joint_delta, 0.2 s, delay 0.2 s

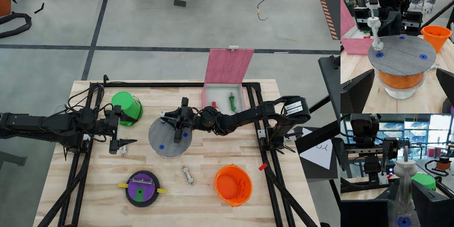R joints -4 102 48 54 7 0, 65 43 233, 21 98 0, 98 -21 0, 13. L joints 2 41 28 -6 -1 0, 7 159 231, 3 -94 -34, -100 -3 0, 79. Camera -254 5 919, 44 1 -90, -1 -100 -2

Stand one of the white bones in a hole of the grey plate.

R498514492525498500487 L500500500500500500501
